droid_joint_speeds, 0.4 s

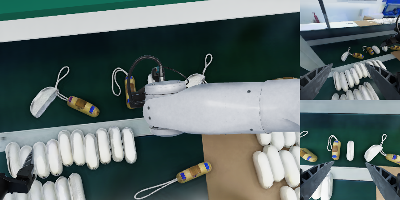R joints 1 -75 -35 -88 152 0 -52, 483 -20 98, 42 -1 -91, -1 -100 1, 82. L joints 163 -30 -133 -133 -65 19 6, 353 307 207, 78 -20 -59, -24 -97 1, 83. Camera 163 37 1001, 32 -4 -95, -12 -99 0

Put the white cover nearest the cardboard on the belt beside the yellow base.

done
